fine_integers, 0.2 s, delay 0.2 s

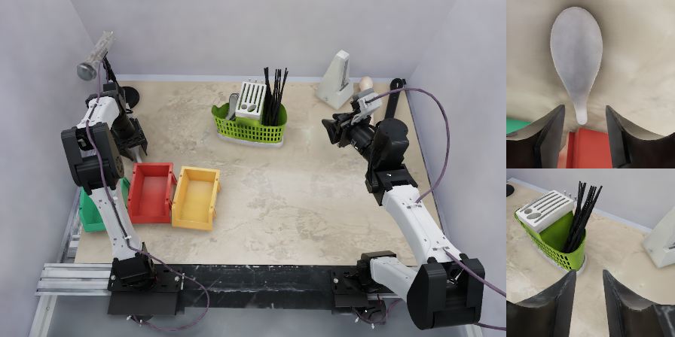R 368 -193 279, 86 50 -10, 51 -86 -1, 30. L 402 401 31, 7 3 -100, 44 -90 1, 42. Camera -152 11 975, 47 0 -88, 1 -100 0
36778,-19291,27885,-20264,-5464,-18285,3026,40231,40057,3070,-30451,-7139,-1142,4171

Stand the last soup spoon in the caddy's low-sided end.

36788,-19308,27882,-20253,-5472,-18320,3053,40104,40518,1204,-30497,-7118,-475,4070
